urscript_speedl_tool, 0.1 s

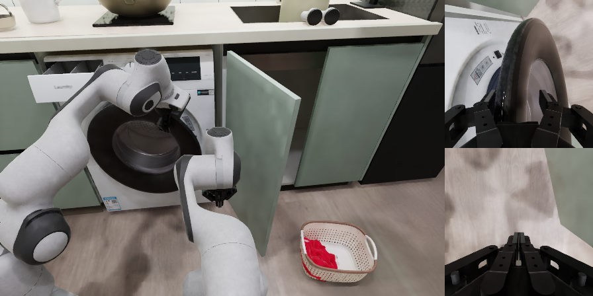R -11 742 609, 0 100 3, 99 0 13, 2. L -194 522 813, 0 90 43, -36 40 -84, 56. Camera 1157, 0 62 78, 100 0 0

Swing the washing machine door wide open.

speedl(in_tool([0.000, 0.000, 0.000, 0.00, 0.00, 0.00]), a=5) # right
rq_move(252) # right
speedl(in_tool([0.058, 0.216, -0.096, -0.30, 0.36, 0.48]), a=5) # left
rq_move(62) # left
